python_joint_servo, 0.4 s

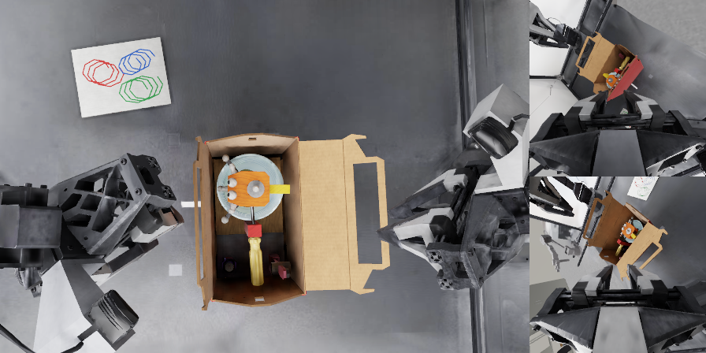R joints 5 -42 28 -1 59 59, -19 -182 332, -7 70 -71, 56 -56 -61, 31. L joints -2 -12 -4 -3 71 55, -24 59 355, -7 -55 -83, -57 71 -42, 33. Camera 1 -9 867, 6 -7 -100, -2 -100 7
right.servo_j([0.082, -0.740, 0.494, -0.009, 1.033, 1.030])
right.gripper.move(0.031)
left.servo_j([-0.039, -0.206, -0.062, -0.049, 1.245, 0.955])
left.gripper.move(0.033)

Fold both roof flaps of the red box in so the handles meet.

right.servo_j([0.093, -0.846, 0.647, -0.046, 0.965, 1.361])
right.gripper.move(0.032)
left.servo_j([-0.047, -0.117, -0.172, -0.011, 1.359, 1.237])
left.gripper.move(0.034)
